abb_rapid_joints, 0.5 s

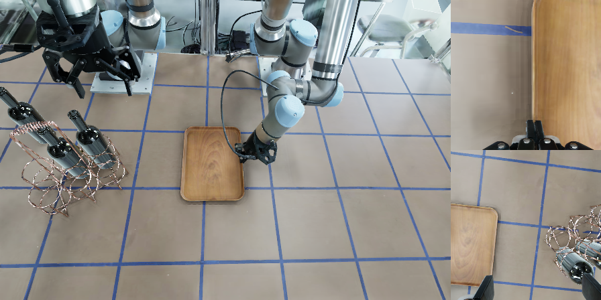R joints 96 -88 78 -86 -92 -3, 516 -199 431, 9 -1 -100, 14 -99 2, 88. L joints -93 -108 -127 -33 72 -2, 448 134 25, 0 -30 -95, 0 -95 30, 3. Camera 872 11 825, -50 6 -86, 2 100 6
T_ROB_R: MoveAbsJ [95.5,-88.1,77.6,-86.1,-91.6,-2.8], vmax, fine, tool0;
T_ROB_R: g_MoveTo 87.6;
T_ROB_L: MoveAbsJ [-93.2,-108.0,-127.0,-33.3,72.3,-2.5], vmax, fine, tool0;
T_ROB_L: g_MoveTo 3.0;

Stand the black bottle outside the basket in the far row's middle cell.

T_ROB_L: MoveAbsJ [-93.2,-107.0,-127.0,-34.5,72.3,-2.8], vmax, fine, tool0;
T_ROB_L: g_MoveTo 64.2;
